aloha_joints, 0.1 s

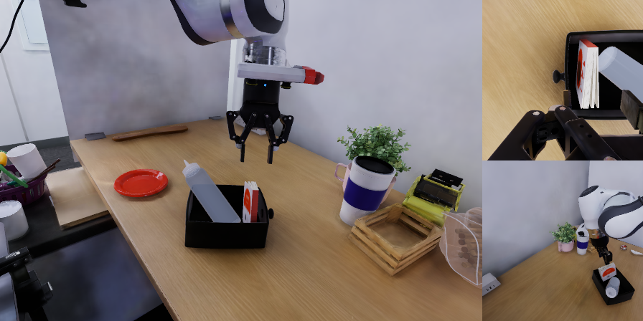R joints 16 37 -8 -96 -9 117 -38, 611 46 161, -21 -27 -94, -78 63 0, 55. Camera 246 -275 399, 63 63 -45, 74 -67 9
[0.274, 0.643, -0.136, -1.669, -0.158, 2.050, -0.661, 0.63]

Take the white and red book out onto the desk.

[0.278, 0.657, -0.135, -1.649, -0.169, 2.038, -0.648, 0.63]
